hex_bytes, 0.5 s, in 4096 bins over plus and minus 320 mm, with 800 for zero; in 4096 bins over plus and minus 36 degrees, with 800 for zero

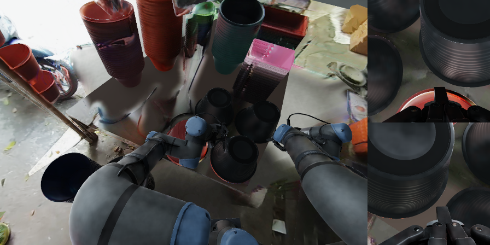R 482 812 332, -42 87 25, 3 -26 97, 0. L 183 812 343, 42 88 22, -3 26 -97, 0. Camera 1070, 2 88 47, 100 -2 0

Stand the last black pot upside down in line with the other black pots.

7E77327A57DE7F6844FFC84489F7E37E781483BFF6
